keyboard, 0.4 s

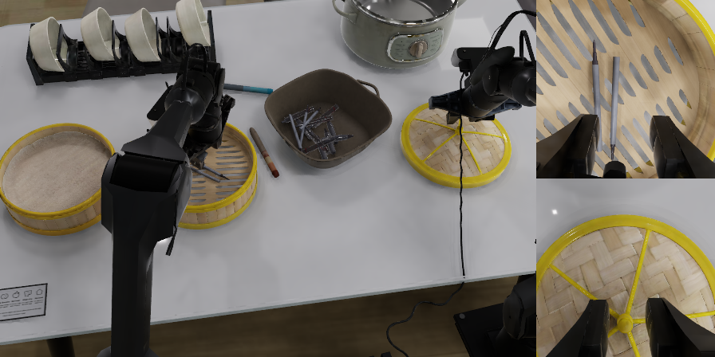R 376 892 812, -2 90 44, 100 1 4, 24. L -107 891 723, -5 99 15, 52 -10 85, 35. Camera 966, 1 80 60, 100 -1 0

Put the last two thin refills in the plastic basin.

-
